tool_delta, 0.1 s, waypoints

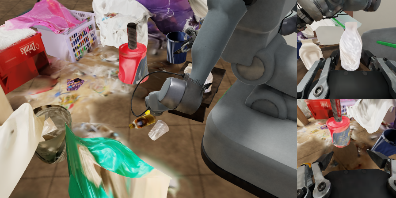R 159 716 1378, -71 60 38, 47 -1 88, 101. L 276 740 1104, 82 1 57, 57 0 -82, 59. Camera 928, 0 61 79, 100 0 0

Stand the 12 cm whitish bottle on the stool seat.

L500500502499500500460
